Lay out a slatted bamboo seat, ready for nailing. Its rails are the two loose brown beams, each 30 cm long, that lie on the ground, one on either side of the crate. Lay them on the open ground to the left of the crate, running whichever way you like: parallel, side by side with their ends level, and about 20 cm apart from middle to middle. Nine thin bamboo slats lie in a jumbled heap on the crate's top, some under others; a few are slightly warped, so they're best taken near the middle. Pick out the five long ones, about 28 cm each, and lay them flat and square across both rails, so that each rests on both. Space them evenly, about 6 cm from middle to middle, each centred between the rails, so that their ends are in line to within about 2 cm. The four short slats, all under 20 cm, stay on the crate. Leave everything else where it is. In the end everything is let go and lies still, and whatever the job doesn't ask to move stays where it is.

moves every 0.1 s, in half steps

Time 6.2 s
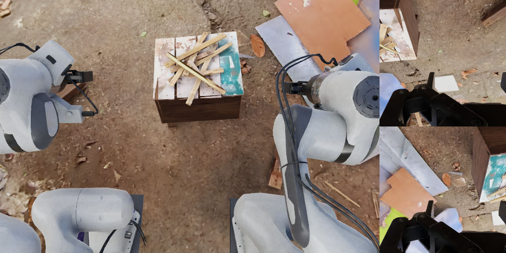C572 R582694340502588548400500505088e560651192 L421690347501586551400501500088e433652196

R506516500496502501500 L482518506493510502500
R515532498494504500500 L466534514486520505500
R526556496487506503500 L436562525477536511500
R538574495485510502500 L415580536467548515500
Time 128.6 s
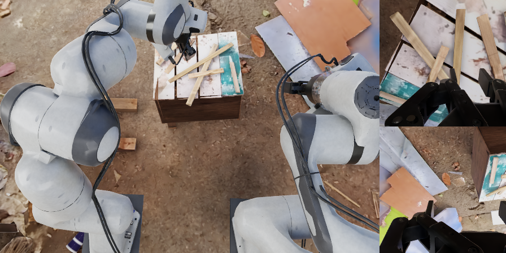C572 R582693340502587549400500505088e574654190 L499739393511599498447508585036e445631292

L559514527497508497500
L540512520
L529510516
L524508512
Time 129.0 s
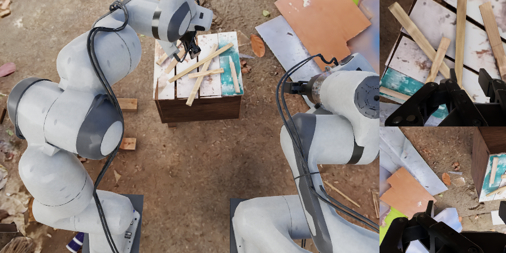C572 R582693340502587549400500505088e574654190 L503739395512599498449508586036e446633295

L522506510
L522508510
L521508507
L515508506
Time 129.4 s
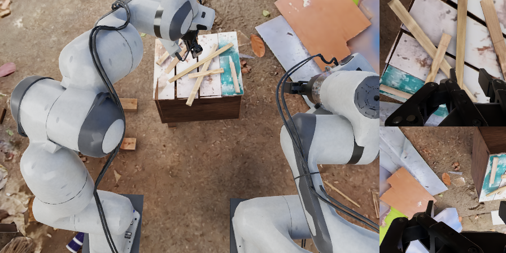C572 R582693340502587549400500505088e574654190 L505740396512599497450509586036e446634297

L509504504
hold
hold
L497496497
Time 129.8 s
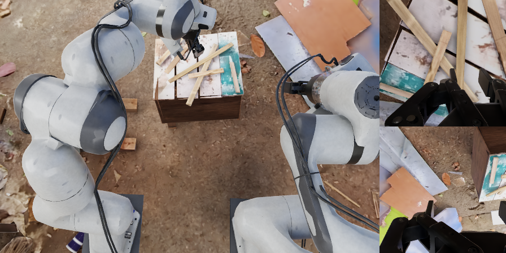C572 R582693340502587549400500505088e574654190 L506740397513599496450510586036e447635298

L497498497
L497498497
L497498497
L497498497
L497498497
L497498497
L497498495
L497530497
L494560499
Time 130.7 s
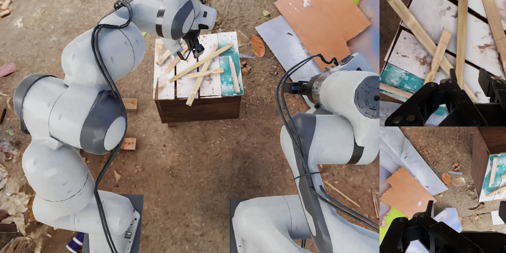C572 R582693340502587549400500505088e574654190 L506741396512599496450510586036e447635298

L498592501
L504616507
L508612510
L512598511
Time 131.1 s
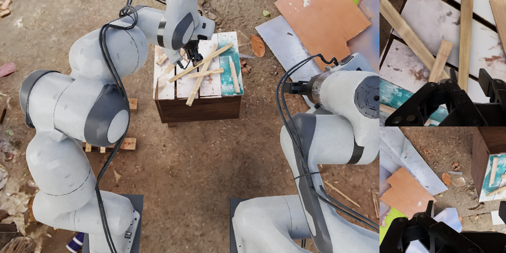C572 R582693340502587549400500505088e574654190 L505754395512599494450511586036e447638302

L512572511
L512552511505498497500
L510536511507498498500
L508528510506498500500
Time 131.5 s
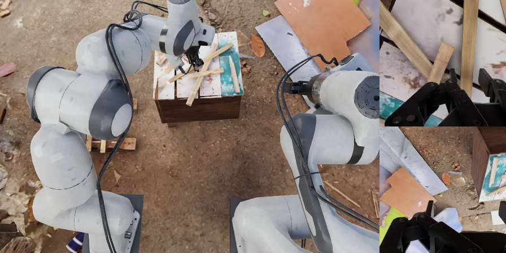C572 R582693340502587549400500505088e574654190 L506761395512599494450511586036e448640306

L506522510506500500500
L506516510
L503514511
L503514511
L503514511
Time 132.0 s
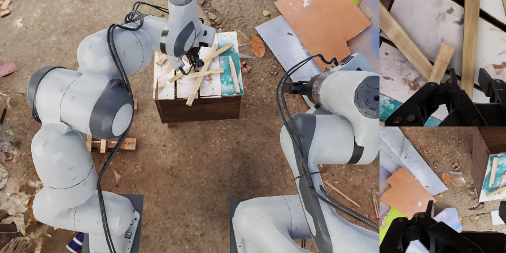C572 R582693340502587549400500505088e574654190 L507762395512599495450511586036e449641306

L503514511
L502512509
L501508504
L501504502
